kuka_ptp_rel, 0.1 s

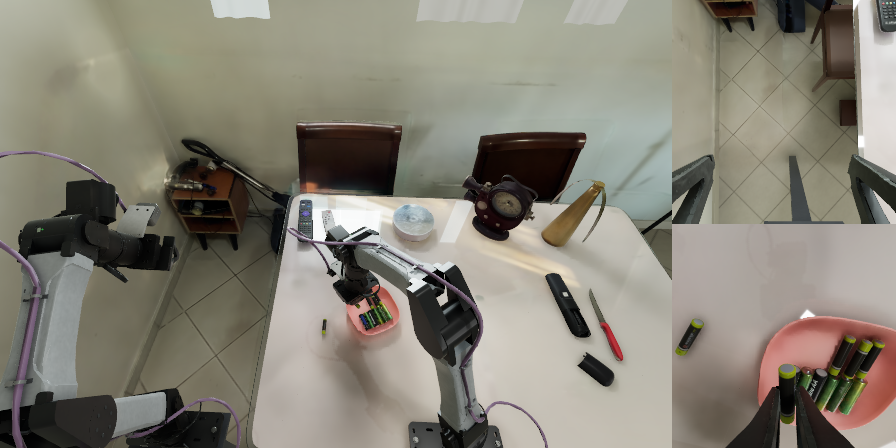R joints 36 118 92 -66 0 -2, 308 -86 73, -3 -2 -100, 62 -79 0, 10. L joints 12 74 90 -78 5 12, 277 356 305, 48 1 -88, -1 -100 -2, 90. Camera -109 -49 885, 64 2 -76, 4 -100 0

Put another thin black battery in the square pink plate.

R: PTP_REL {A1 -0.97, A2 -0.06, A3 -0.30, A4 0.33, A5 0.09, A6 1.65}
R: GRIP(4.0)
